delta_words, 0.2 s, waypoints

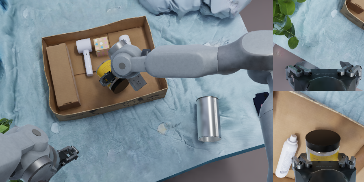R -94 958 477, -25 92 29, -76 0 -65, 84. L -215 820 100, 0 100 1, 68 0 73, 101. Camera 1023, 0 92 40, 100 0 0

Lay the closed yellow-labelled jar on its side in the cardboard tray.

R right 1 down 21 near 2 tipaway 0 close 41 L right 0 tipaway 0 open 1
